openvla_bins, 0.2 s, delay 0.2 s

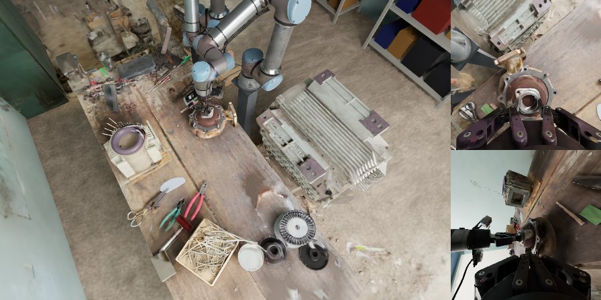R -77 -365 1439, -6 100 -1, 2 1 100, 0. L -99 -205 1388, 0 41 91, -14 90 -41, 47. Camera 1314, 1 -45 -89

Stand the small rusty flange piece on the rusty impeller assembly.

127 127 127 128 128 128 1 128 128 128 128 128 128 18
